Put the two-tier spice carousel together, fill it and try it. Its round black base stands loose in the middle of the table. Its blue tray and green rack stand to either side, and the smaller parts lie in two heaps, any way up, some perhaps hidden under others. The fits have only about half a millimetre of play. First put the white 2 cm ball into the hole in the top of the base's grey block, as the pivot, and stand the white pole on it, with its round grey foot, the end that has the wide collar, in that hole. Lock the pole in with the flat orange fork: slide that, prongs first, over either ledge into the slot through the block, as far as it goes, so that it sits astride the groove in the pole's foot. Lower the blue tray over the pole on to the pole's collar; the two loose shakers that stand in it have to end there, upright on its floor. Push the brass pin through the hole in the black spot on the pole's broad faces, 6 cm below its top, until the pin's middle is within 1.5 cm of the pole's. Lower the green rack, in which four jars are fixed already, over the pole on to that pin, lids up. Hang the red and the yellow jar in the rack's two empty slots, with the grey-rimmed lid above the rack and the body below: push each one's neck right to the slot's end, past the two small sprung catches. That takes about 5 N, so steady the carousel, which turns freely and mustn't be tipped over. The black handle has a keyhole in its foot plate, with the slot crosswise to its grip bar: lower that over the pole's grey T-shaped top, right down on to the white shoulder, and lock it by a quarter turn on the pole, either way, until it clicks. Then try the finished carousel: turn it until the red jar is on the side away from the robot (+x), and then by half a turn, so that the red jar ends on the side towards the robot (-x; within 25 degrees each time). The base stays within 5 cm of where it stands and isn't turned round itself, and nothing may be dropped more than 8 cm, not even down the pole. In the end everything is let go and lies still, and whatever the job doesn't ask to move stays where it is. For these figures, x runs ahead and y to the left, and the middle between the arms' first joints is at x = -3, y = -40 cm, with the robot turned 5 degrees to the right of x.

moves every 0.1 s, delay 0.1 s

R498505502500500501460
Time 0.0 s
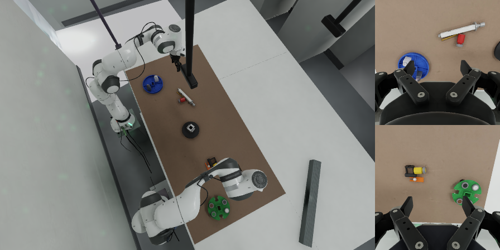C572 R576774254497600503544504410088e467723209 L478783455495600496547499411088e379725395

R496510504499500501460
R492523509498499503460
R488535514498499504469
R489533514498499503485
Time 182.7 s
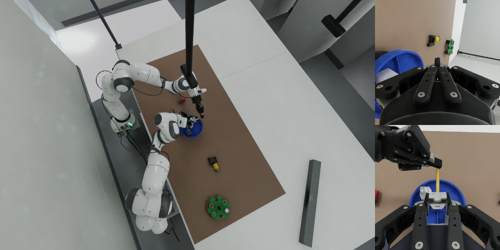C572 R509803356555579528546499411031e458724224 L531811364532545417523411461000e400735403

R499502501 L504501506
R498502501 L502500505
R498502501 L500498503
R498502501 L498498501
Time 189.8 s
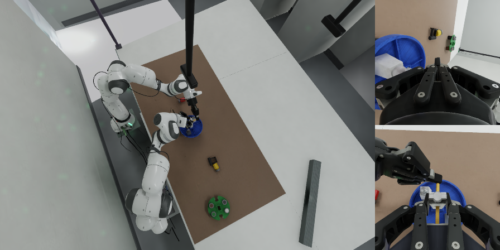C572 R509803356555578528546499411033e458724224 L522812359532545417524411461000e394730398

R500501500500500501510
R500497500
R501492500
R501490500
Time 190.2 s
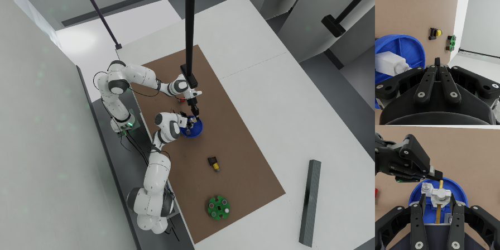C572 R509806356554580527546499411045e460725225 L522812360532545417524411461000e394730398

R501492499
R502494497
R502496496
R501496496
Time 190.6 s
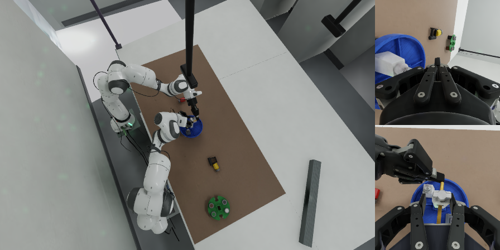C572 R509804357554579528546500411045e459725225 L522812359532545417524411461000e394730398

R499494495 L499498503
R496492494 L498497506
R490485491 L495492515
R484479488 L492488522
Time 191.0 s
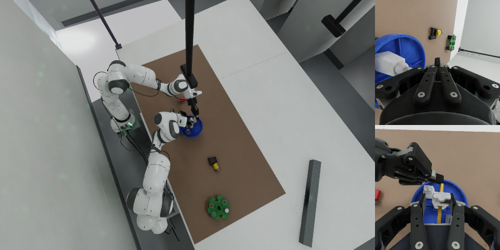C572 R509803357554579528546500411045e458724224 L522812360532545417524411461000e393730398

R483476478498498500500 L488486533503501501500
R484476469497496500500 L485486540506501502500
R494486457495493500500 L483493543511501504500
R505496448495491500500 L484498541514501505500
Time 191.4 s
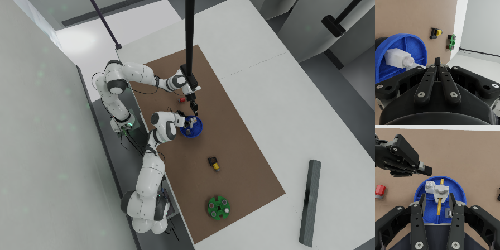C572 R503796353552581528548499413045e450723219 L518808370531548418523412458000e390729397

R511503449496491500500 L487501533513501506500
R514508449496490501500 L488504530514501507500
R513511450496489502500 L489506530515501507500
R512513450496488502500 L490508532516501508500
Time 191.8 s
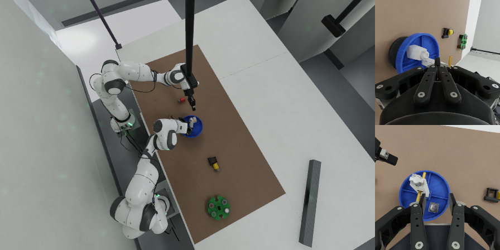C572 R509797339548583528556495417045e440722211 L514809380528560425525420445000e387727396

R507510461497490502500 L493505525512500506500
R506510461497490502500 L494505526512500506500
R506510460497489503500 L493507528514500506500
R508512455497488503500 L491508533516500507500
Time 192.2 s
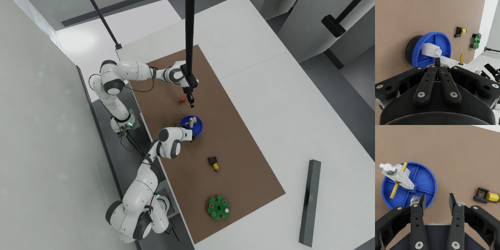C572 R513800330545585528562492422045e437722206 L511810386524569432527428437000e386727395

R506509464498490503500 L495505527512499506500
R505510462498490503510 L495505528513499505500
R504510461497489503510 L494507529514499505500
R506512457497487504509 L492508533516499506500
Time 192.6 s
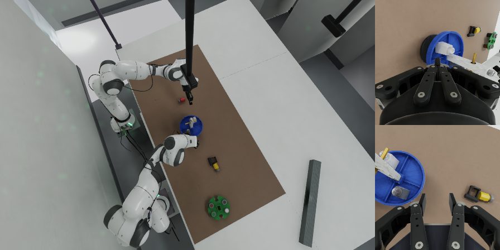C572 R518803318540588527570490429054e435722199 L507813394519579442529439427000e385726395

R503510466498490503500 L496505527513499505500
R503510465499489503500 L496505528514499505500
R503512463498488503500 L496506530515499505500
R505513458497487504500 L494508534517499505500
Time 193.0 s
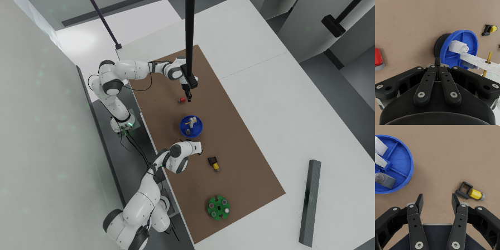C572 R522806308536589526575488435055e435723194 L505815400515586451530448420000e384726394

R502511467499490504500 L497505527514498504500
R501511466499490504500 L497505528514498504500
R501512465498488504500 L496506530515499504500
R503514459497487505500 L495507534517499504500
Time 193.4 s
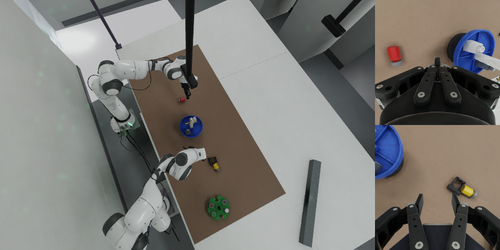C572 R527809298532591526581487443055e434724189 L502817407511592462531461414000e384726394

R500511467498489505500 L498505527514499503500
R499511466498489505500 L498505527514499503500
R499512465497488505500 L496506529515499503500
R501514461497487505500 L495507533517499504500
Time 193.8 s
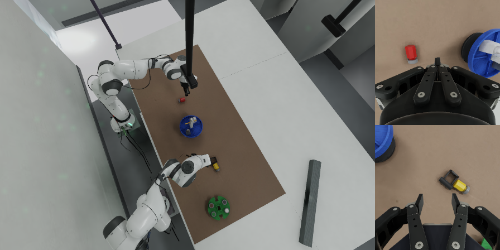C572 R532812285528593524587487452055e435724185 L499819416506597476531475408000e383726394

R498512469498489505500 L497505526514499503500
R499512468498489505500 L498505523513499502500
R499513467498488505500 L498505522513499502500
R502514462497487505500 L497506524514499502500
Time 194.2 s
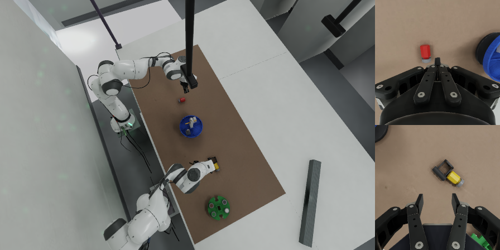C572 R536815275523595522591487461055e435725182 L496820423502599487531487406000e383726394

R499512470498489505500 L498506519512499502500
R500512468498489504500 L499506515509499501500
R502513466497488504500 L500505512508498501500
R505514460496487504500 L500505512508498500500
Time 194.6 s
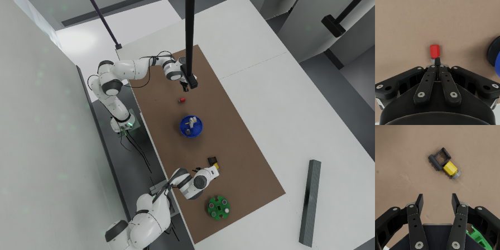C572 R539818266518596521594489468055e436725179 L495821427500600494530494405000e383726393

R503512467497489503500 L501505510507498500500
R505512465496489503500 L502505507505499499500
R507512462495488502500 L503504506504499499500
R510514456494487502500 L503503506504499499500
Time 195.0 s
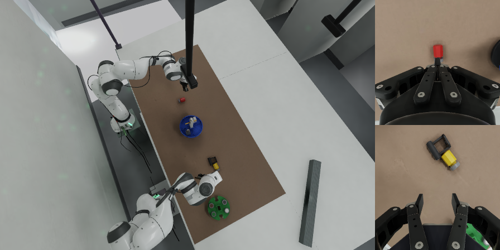C572 R542821255512597519597492479055e437726177 L494821428499600496531497405000e383726393

R509511464495489502500 L503503505504499499500
R510511463495489503500 L503503505504499499500
R512512462494488503500 L502503503503498500500
R516514456493487503500 L501502502
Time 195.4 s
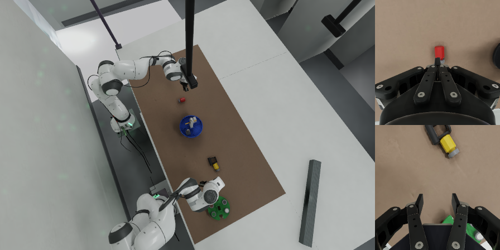C572 R545824245509598516599493488055e438726176 L495822429499600499531499405000e383726393

R514513465494490503500
R516515463493490503500
R517517461492489504500
R520519456491487504500
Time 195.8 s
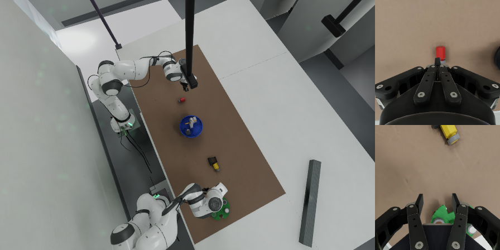C572 R549826235507599514600494497055e439726176 L495822430499600500532500405000e383726393

R517517463492489504500
R518518462492489504500
R519518459491488504500
R519519456491488504500
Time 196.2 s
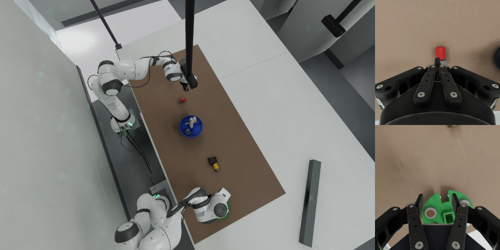C572 R553829225504599510600496507055e442725177 L495822430499600500532500405000e383726393

R517517462492490504500
R515516465492491504500
R513514469493491503500
R512513472493492503500
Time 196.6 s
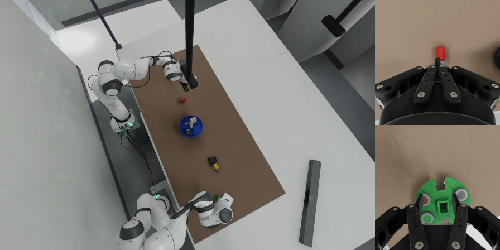C572 R557832215501600506599498515055e446724179 L495822430499600500532500405000e383726393

R511512474493493503500
R509511477494493503500
R508511480494494503500
R506510483495495503500
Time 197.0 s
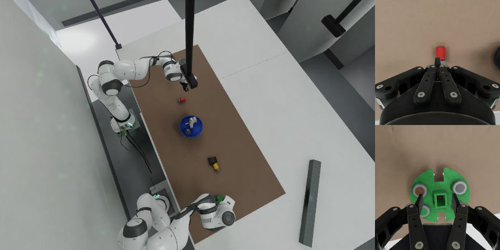C572 R559833211501600504598499519055e448724181 L495822430499600500532500405000e383726393

R505509484495495503500
R505509484495495503500
R506509484495495503500
R506509484495495503500
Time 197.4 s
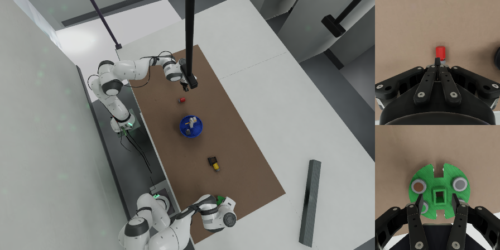C572 R560834209500600503598499521055e450723181 L495822430499600499532500405000e383726393

R505509486495495502500
R504508489495496502500
R503507491496497502500
R503507492496497502500
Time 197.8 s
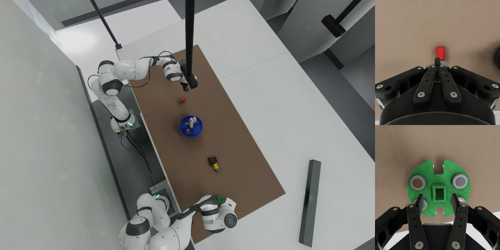C572 R561834207499600502598500522055e451723182 L495822429499600499532500405000e384726394

R503507492496497502500
R503507492496497502500
R502506493496497502500
R502504496497498502500
R501502500
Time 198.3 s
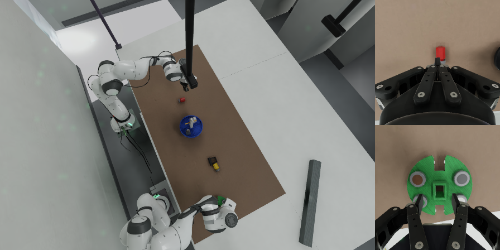C572 R561836205498600499597502524055e452723183 L495822430499600500532500405000e384726394

hold
hold
hold
hold
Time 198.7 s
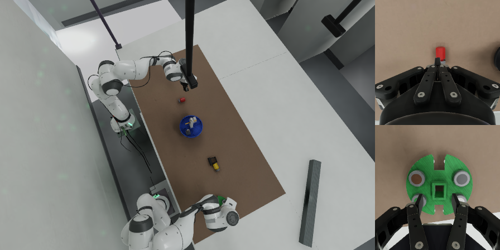C572 R562836205497600498597503525055e454723184 L495822430499600499532500405000e384726394

hold
hold
hold
hold
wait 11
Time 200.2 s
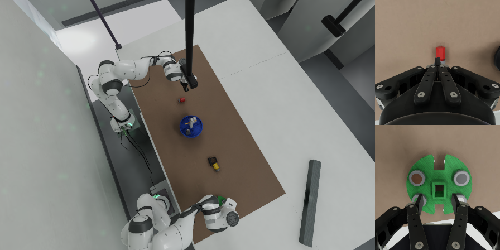C572 R562836205497600498597503525055e453723184 L495822430499600499532500405000e384726394

R499502500
hold
hold
hold
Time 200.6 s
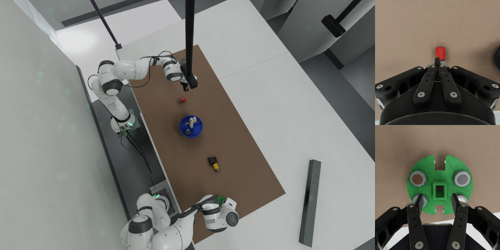C572 R561836205497600498597503525055e453723184 L495822430499600499532500405000e384726394

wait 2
R502503499
R502506499
R503515498
R504523497499500499500
R505522497
R505524497
